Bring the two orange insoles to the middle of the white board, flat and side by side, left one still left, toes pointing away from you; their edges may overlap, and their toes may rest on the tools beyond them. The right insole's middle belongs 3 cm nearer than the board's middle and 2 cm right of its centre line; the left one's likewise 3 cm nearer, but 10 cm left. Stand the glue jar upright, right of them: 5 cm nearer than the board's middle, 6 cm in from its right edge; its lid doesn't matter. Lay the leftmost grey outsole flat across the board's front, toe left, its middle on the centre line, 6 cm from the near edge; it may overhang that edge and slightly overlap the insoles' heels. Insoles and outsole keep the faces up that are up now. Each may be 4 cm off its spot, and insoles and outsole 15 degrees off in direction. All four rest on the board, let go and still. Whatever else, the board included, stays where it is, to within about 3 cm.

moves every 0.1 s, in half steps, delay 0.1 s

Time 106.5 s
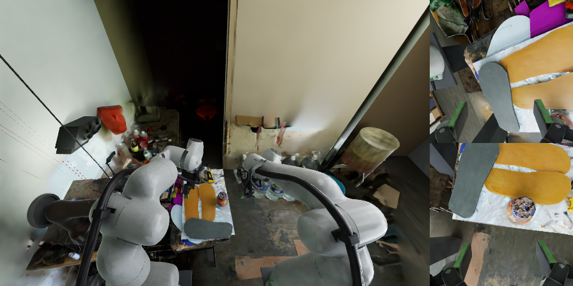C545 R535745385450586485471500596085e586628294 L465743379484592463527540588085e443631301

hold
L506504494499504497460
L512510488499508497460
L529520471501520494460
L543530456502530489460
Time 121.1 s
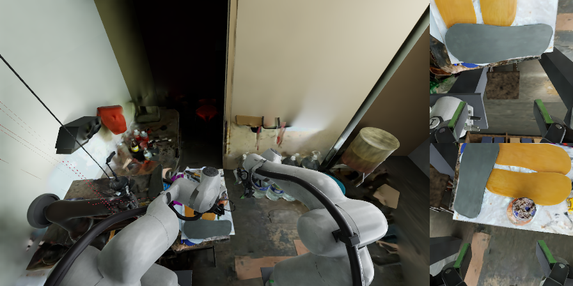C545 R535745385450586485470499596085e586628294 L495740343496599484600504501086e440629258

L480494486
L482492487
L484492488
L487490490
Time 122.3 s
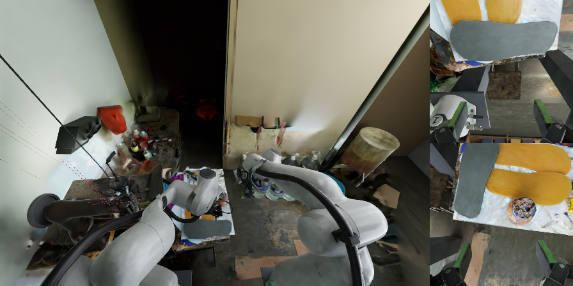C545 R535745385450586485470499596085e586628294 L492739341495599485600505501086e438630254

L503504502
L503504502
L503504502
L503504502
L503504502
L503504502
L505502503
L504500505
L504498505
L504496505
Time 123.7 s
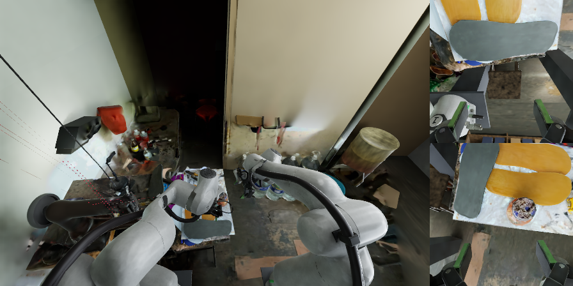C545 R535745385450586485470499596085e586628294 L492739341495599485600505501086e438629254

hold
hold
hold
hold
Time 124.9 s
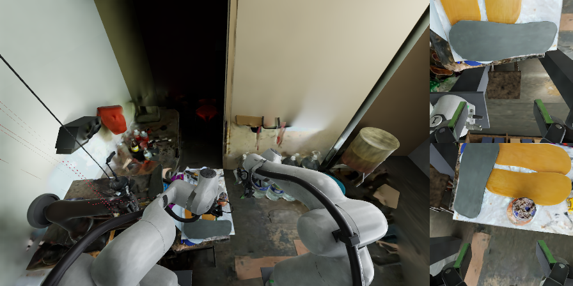C545 R535745385450586485470499596085e586628294 L492739341496599485600505502086e438629255

done
